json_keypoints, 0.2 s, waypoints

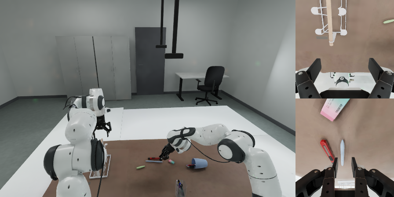R 596 -4 52, 8 56 -82, -99 13 -1, 32. L 513 436 337, -15 -3 -99, 5 -100 3, 88. Camera -411 180 976, 93 -7 -36, -7 -100 0
{"right": {"points": [585.7, -71.2, 150.8, 621.4, -7.0, 52.4, 570.0, -0.4, 51.7]}, "left": {"points": [531.4, 440.0, 455.4, 516.0, 381.9, 338.3, 510.5, 489.7, 335.4]}}

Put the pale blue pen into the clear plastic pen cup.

{"right": {"points": [596.1, -61.8, 132.0, 631.8, 2.3, 33.5, 580.5, 10.2, 33.8]}, "left": {"points": [531.3, 440.0, 455.5, 516.0, 381.9, 338.4, 510.5, 489.7, 335.4]}}
